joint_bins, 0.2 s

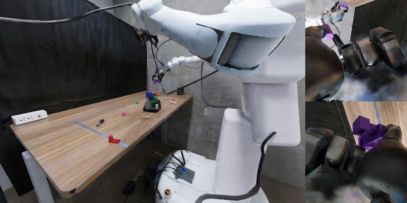R joints -7 -74 -61 -103 -54 -2 26, 684 -362 201, 38 -42 -82, -91 -35 -24, 66, tips -31 -124 247, -30 -206 247, -5 -143 145, 21 -138 143, 37 -147 131. L joints 73 54 -32 -131 -20 -9 -38, 406 148 463, 0 -82 -58, 95 -18 26, 12, tips -39 155 227, -40 180 226, -20 155 132, 0 156 130, 15 166 116. Camera 20 779 294, 52 -82 -26, -84 -54 0

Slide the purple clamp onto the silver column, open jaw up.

130 117 136 117 154 133 129 59 128 128 128 128 128 128 128 128 128 128 128 128 128 128 128 146 107 118 126 126 124 127 0 128 128 128 128 128 128 128 128 128 128 128 128 128 128 128
